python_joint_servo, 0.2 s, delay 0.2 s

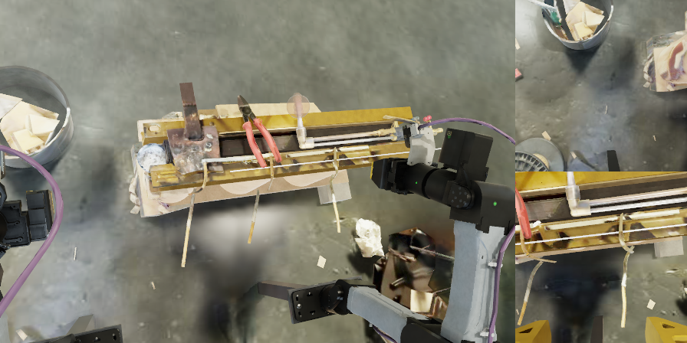R joints -13 77 90 -79 -5 -7, 276 -347 281, 42 -1 -91, -7 -100 -2, 44. L joints 12 77 97 -83 6 12, 277 344 310, 46 -1 -89, -1 -100 0, 93. Camera 170 189 973, 17 -34 -93, -15 -94 32
right.servo_j([-0.221, 1.336, 1.570, -1.381, -0.082, -0.128])
right.gripper.move(0.044)
left.servo_j([0.216, 1.347, 1.690, -1.443, 0.105, 0.202])
left.gripper.move(0.093)

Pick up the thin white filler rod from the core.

right.servo_j([-0.282, 1.352, 1.378, -1.114, 0.082, 0.171])
right.gripper.move(0.019)
